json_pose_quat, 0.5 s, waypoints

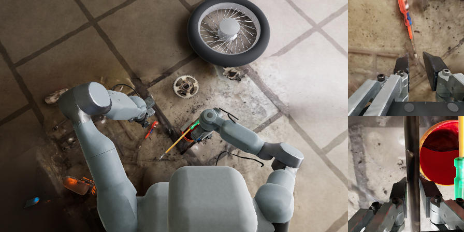R 370 -84 160, -1 0 -100, 77 64 0, 17. L 412 240 218, 0 0 -100, -71 -70 1, 19. Camera 57 59 1498, 31 1 -95, 1 -100 -1
{"right": {"position": [0.370, -0.084, 0.160], "rotation": [0.005, -0.424, -0.906, 0.000], "gripper": 0.017}, "left": {"position": [0.412, 0.240, 0.218], "rotation": [0.003, 0.923, -0.385, -0.001], "gripper": 0.019}}

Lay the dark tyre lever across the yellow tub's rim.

{"right": {"position": [0.382, -0.069, 0.162], "rotation": [-0.002, -0.396, -0.918, 0.001], "gripper": 0.000}, "left": {"rotation": [0.003, 0.923, -0.385, 0.000], "gripper": 0.020}}
